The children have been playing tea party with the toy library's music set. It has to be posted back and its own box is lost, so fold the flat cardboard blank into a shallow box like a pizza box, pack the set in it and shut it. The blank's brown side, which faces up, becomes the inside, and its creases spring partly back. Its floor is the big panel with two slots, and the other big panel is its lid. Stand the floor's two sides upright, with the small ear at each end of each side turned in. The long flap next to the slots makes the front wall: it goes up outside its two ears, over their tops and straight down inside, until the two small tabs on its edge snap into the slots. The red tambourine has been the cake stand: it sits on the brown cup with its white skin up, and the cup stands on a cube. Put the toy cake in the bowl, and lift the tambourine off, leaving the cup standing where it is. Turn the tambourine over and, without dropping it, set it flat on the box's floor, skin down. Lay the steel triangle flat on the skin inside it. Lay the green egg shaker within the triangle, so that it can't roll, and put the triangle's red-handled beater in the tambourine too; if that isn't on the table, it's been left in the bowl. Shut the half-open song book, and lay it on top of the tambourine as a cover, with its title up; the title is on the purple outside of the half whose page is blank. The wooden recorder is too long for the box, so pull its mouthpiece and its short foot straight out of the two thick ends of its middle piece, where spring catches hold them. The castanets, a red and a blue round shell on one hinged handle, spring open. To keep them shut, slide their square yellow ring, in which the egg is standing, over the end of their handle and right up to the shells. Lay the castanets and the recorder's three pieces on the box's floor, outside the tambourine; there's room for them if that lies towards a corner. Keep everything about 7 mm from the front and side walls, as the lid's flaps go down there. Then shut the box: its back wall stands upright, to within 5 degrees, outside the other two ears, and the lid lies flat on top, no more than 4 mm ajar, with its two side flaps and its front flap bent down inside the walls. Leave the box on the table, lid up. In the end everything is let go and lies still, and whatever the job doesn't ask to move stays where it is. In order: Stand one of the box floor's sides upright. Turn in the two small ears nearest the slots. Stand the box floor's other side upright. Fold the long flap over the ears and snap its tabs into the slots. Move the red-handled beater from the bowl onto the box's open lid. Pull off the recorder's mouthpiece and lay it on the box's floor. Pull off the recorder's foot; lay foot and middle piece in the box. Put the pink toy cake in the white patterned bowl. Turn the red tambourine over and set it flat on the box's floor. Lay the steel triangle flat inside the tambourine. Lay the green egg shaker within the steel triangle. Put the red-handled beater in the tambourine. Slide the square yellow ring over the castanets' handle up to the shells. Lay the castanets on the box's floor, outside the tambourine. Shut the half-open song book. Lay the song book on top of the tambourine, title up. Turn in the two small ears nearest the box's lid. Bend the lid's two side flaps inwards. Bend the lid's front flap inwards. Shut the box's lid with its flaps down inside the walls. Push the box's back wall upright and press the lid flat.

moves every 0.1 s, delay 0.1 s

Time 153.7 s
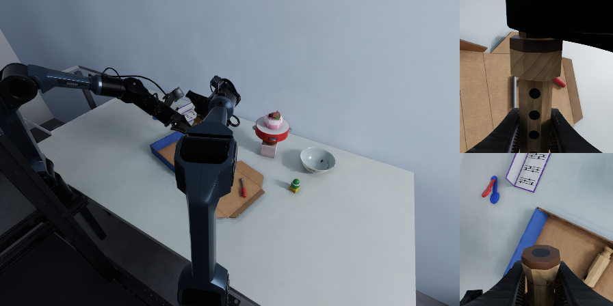C543 R477610420465565567577561481021 L470618405576565490542441431020

R499501499500500500487
R499501499499500500487
R500501499
R500500500
R502498501500501500490 L499502497499501501490
R505496502501502500490 L499504494
R508493504502502499490 L498507492498502502490
R510491505503503499490 L497509489497503503490
R510490506503503499490 L496510488497503503490
R511488507504503499490 L496512487497504503490
R512487508504503499490 L496513486497504504490
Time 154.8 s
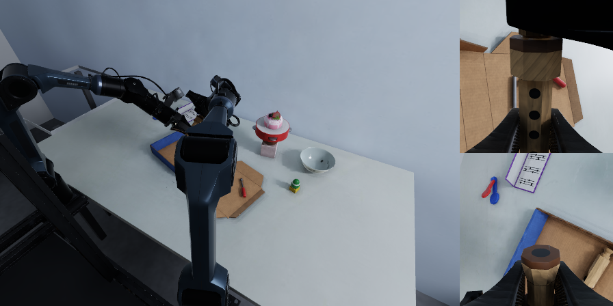C543 R477610421465565567577561481021 L470619405576565490542441431020

R513485508505504499490 L495515484497504504490
R512486507505504499490 L495514485497504504490
R510487506504503500490 L495514486497504504490
R509487505504503500490 L496511489497503504490
R507490503503502500490 L496509493498502503490
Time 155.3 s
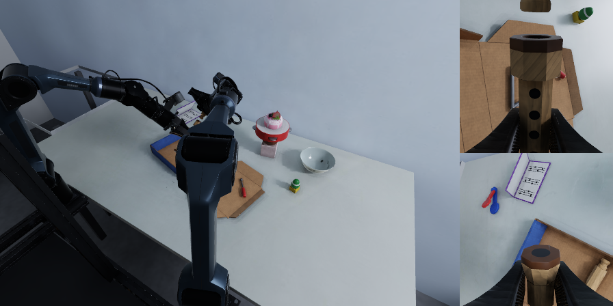C543 R480607423467563570577561481021 L469621401574566487541441430020

R507492502 L497508495498502503490
R506493501 L496508496498502503490
R506493501 L497508496498501503490
R506493501 L497508497498501502490
R506493501 L497507498
